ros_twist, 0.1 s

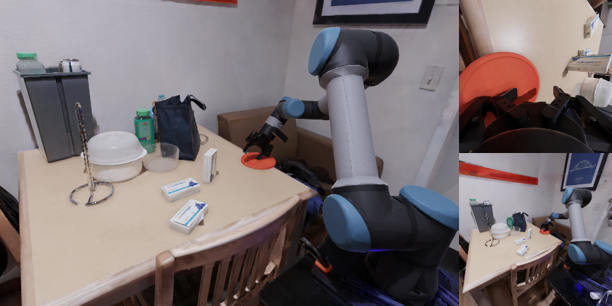R 658 -145 33, 11 61 -78, 14 77 62, 85. Camera -61 643 526, 67 -61 -41, -65 -76 6

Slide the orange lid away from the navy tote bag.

twist: {linear: {x: 0.000, y: 0.000, z: 0.000}, angular: {x: 0.00, y: 0.00, z: 0.00}}
gripper: {position: 0.085}
